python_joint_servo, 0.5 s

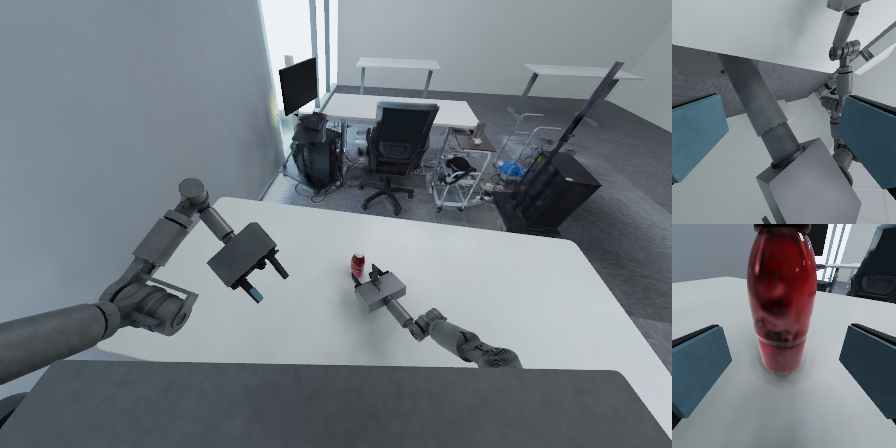R joints 126 -101 -23 -2 -98 -39 11, 554 -106 63, 86 44 -26, 46 -89 1, 82. L joints -131 -93 108 -67 -74 115 -58, 364 168 291, -54 -68 -50, 44 -73 51, 82. Torso joints 110. Base. Camera 68 0 816, 70 1 -71, 2 -100 1
right.servo_j([2.193, -1.756, -0.396, -0.032, -1.715, -0.675, 0.197])
right.gripper.move(0.082)
left.servo_j([-2.278, -1.616, 1.880, -1.164, -1.283, 2.014, -1.010])
left.gripper.move(0.082)
torso.move(0.110)
base.move(0.000, 0.000, 0.000)

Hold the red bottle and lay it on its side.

right.servo_j([2.258, -1.759, -0.383, 0.018, -1.692, -0.612, 0.166])
left.servo_j([-2.302, -1.615, 1.863, -1.237, -1.329, 2.057, -1.109])
torso.move(0.081)
